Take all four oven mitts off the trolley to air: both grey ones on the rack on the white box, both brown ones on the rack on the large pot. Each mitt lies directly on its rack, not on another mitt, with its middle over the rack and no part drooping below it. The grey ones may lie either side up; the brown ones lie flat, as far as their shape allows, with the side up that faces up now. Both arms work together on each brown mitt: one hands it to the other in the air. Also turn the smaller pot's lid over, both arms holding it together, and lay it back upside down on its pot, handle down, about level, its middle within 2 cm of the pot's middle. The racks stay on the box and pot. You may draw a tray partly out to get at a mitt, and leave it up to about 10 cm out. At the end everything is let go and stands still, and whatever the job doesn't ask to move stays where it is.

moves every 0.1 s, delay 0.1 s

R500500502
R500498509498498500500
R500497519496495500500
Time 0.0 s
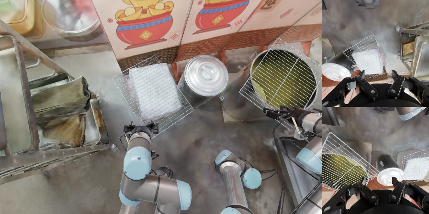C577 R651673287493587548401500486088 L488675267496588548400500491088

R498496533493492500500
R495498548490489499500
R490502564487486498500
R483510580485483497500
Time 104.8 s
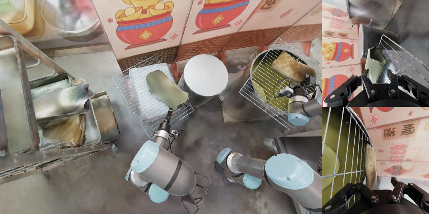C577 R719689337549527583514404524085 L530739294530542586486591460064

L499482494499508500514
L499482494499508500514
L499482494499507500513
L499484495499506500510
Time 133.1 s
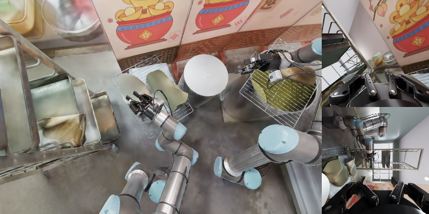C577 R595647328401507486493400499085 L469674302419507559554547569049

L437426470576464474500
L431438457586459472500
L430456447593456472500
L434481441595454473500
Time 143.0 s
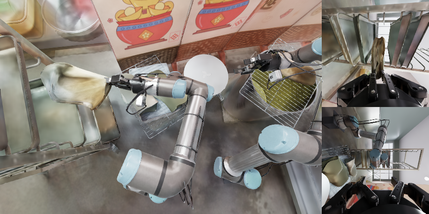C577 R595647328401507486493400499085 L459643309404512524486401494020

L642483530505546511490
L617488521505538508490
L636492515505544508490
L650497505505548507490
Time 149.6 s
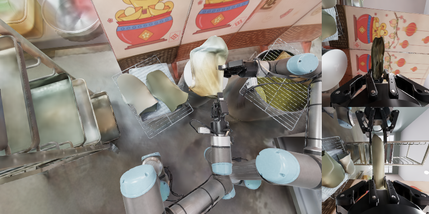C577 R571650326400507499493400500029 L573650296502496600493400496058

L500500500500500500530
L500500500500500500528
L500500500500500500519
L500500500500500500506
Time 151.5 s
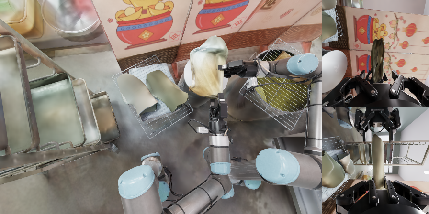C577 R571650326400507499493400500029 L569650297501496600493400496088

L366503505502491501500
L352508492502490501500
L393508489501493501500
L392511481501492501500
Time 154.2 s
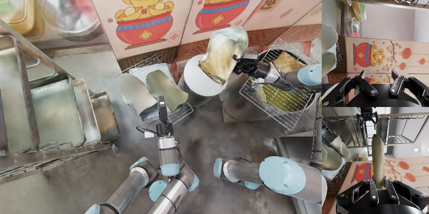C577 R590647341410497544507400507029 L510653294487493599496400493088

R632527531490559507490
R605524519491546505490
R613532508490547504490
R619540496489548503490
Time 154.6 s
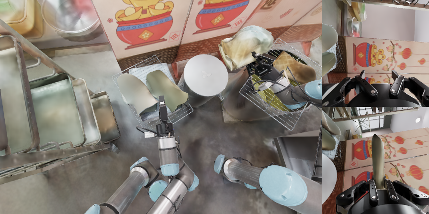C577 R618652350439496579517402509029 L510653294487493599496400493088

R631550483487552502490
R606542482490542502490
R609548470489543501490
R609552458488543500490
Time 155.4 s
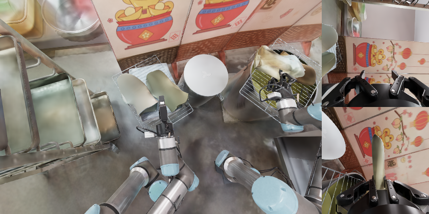C577 R671673338508513599527404511029 L510653294487493599496400493088

R572548436487533499490
R565545436488531499490
R552539443489526499490
R538529455492519500490
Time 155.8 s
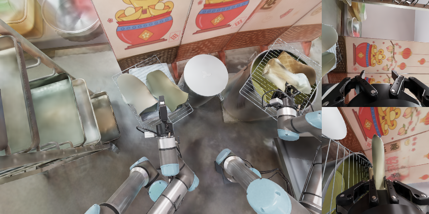C577 R688684324534523591530405512029 L510653294487493599496400493088

R523519470495512500490
R513511482497507500490
R506506490498504500490
R503504495
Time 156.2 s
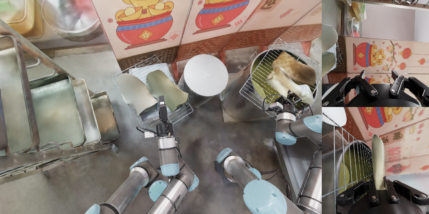C577 R695690315545527585531406513029 L510653294487493599496400493088

R501502497
R500502498
R500501499
hold
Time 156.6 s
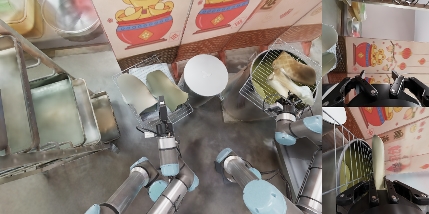C577 R696690314546528584531406514029 L510653294487493599496400493088

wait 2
R500501501
R500503501
R500507501
R500510501
R500513501
R500514500
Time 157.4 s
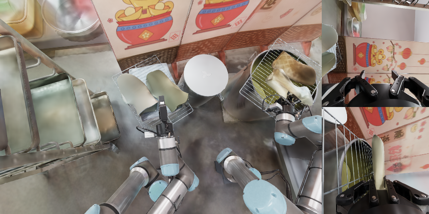C577 R696692314546528584531406514029 L510653294487493599496400493088

R500514500
R500514500
R500511500
R500508500
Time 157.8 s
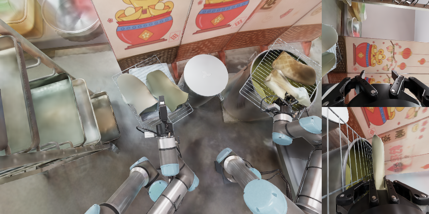C577 R696695314546528584531406514029 L510653294487493599496400493088

R500504501500500500514
R501502501
R501500501500500500515
R501499500500500500515
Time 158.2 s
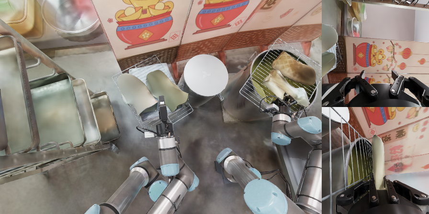C577 R696697314546528584531406514029 L510653294487493599496400493088

R500499498500500500519
R498498496500500500507
R496498492500500500507
R494499488500500500506
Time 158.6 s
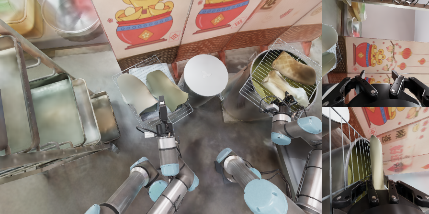C577 R696696314546528584531406514045 L510653294487493599496400493088

R493499485
R492499483
R491499482
R490499481
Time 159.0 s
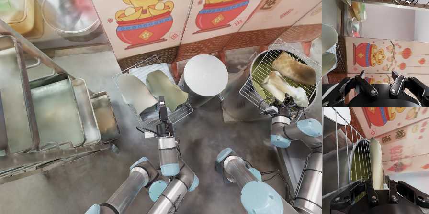C577 R694696310546528584531406514050 L510653294487493599496400493088

R490500481
R490500481
R491499481
R491499482
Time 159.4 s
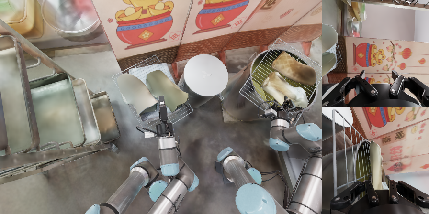C577 R691696306546528584531406514050 L510653294487493599496400493088

R492495484500500500506
R493492486500500500506
R494487488500500500512
R495485490500500500512
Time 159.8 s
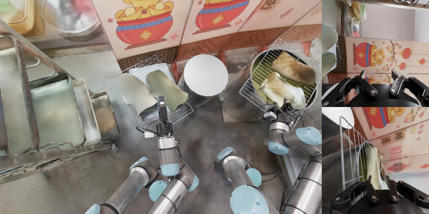C577 R689695303546528584531406514052 L510653294487493599496400493088

R496482491500500500514
R496480492500500500512
R496479492500500500514
R496479492500500500512
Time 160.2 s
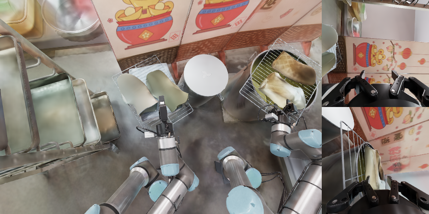C577 R688691300546528584531406514066 L510653294487493599496400493088

R497479492500500500514
R497479492500500500512
R497479492500500500514
R497479492500500500512
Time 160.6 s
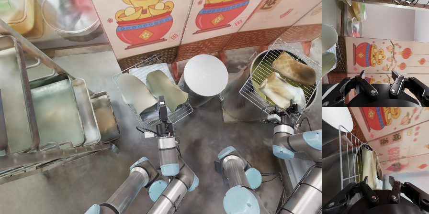C577 R687687299546528584531406514076 L510653294487493599496400493088

R497482494500500500510
R497485495500500500508
R498489496
R499493498
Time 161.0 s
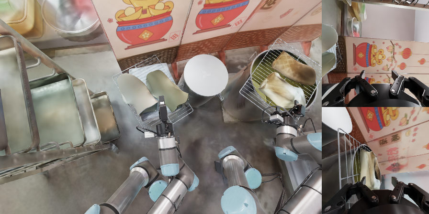C577 R686683297546528584531406514086 L510653294487493599496400493088

R500495498
R500497499
R500498499
R500498500
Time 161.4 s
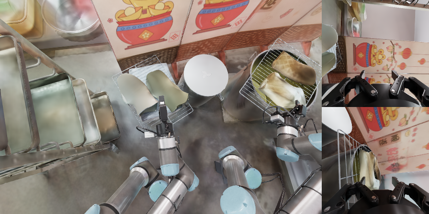C577 R686682297546528584531406514088 L510653294487493599496400493088

hold
hold
hold
hold
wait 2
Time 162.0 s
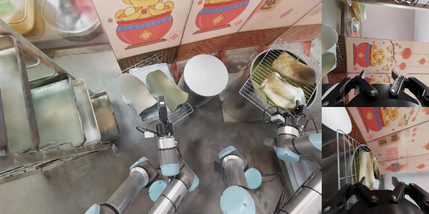C577 R686681297546528584531406514088 L510653294487493599496400493088

hold
hold
hold
hold
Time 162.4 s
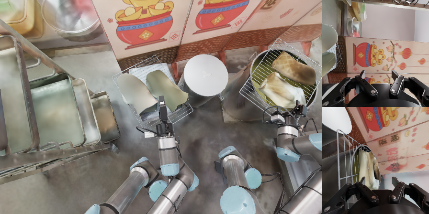C577 R686682297546528584531406514088 L510653294487493599496400493088

hold
hold
hold
hold
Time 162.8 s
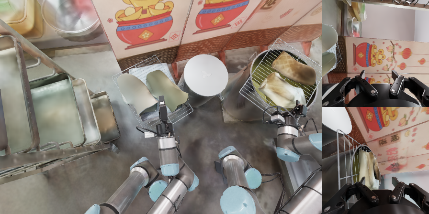C577 R686682297546528584531406514088 L510653294487493599496400493088

hold
hold
hold
hold
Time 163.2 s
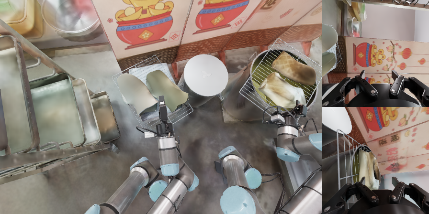C577 R686682297546528584531406514088 L510653294487493599496400493088

done
